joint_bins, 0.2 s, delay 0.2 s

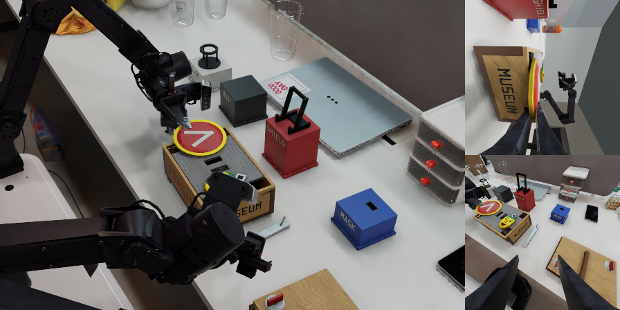R joints -28 35 40 -48 -43 -34, 222 -282 200, 77 36 -53, 43 -90 0, 60. L joints -4 117 65 -25 84 -13, 346 105 96, -5 -99 -12, 1 -12 99, 8. Camera -118 -784 890, 41 63 -66, 84 -55 0

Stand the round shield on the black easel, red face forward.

128 128 128 128 128 128 178 128 127 127 132 129 124 0
